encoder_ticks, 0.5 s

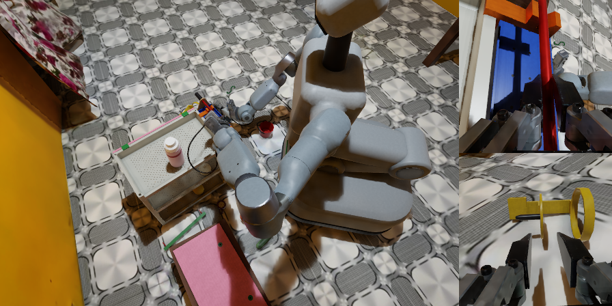R joints -47 59 -34 60 62 31 31, 554 -290 75, 91 -16 -37, -21 -97 -10, 26. L joints -45 -29 104 -125 -115 10 -1, 384 7 429, 27 -75 -60, -60 -62 51, 10. Camera 208 707 1366, 9 -49 -87, -98 -18 0
1518,2717,1661,2731,2755,2404,2402,26,1535,1720,3236,628,740,2157,2040,10

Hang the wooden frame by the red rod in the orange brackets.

1518,2717,1661,2731,2755,2404,2402,27,1539,1718,3238,630,743,2153,2041,30
